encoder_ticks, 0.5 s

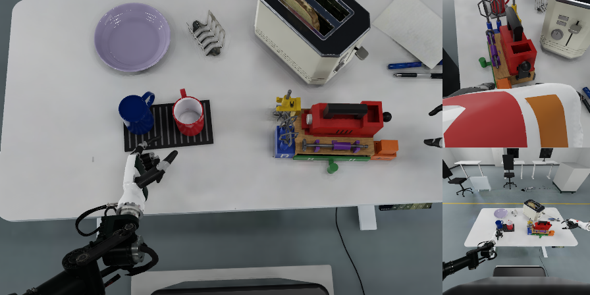R joints 35 -62 32 65 -56 17 4, 445 -417 165, 25 76 -59, 95 -31 0, 55, tips -52 96 198, -57 168 213, -55 106 159, -75 108 152, -96 111 146. L joints -22 24 -22 -86 8 42 -20, 434 149 114, 76 -58 29, 59 45 -67, 83, tips 32 86 187, 34 197 195, 42 129 142, 58 138 132, 77 146 123. Camera 166 35 1075, 26 -1 -97, -3 -100 0
2449,1337,2417,2788,1410,2241,2091,55,-52,96,198,-57,168,213,-55,106,159,-75,108,152,-96,111,146,1796,2325,1800,1074,2141,2527,1818,83,32,86,187,34,197,195,42,129,142,58,138,132,77,146,123

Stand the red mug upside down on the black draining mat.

2449,1337,2417,2788,1410,2241,2091,60,-52,96,198,-57,168,213,-55,106,159,-75,108,152,-96,111,146,1894,2199,1611,1142,2691,2547,2069,88,32,87,187,34,197,196,42,129,142,58,138,132,77,146,123
